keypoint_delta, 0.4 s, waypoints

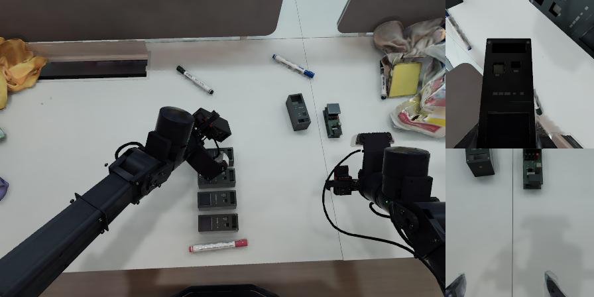R 292 614 196, -2 82 57, 100 -1 4, 57. L -43 607 300, 33 66 67, -70 65 -30, 39. Camera 756, 1 93 38, 100 -1 0

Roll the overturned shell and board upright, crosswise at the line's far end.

R500500500496500500505500500 L513559512542464514485514489
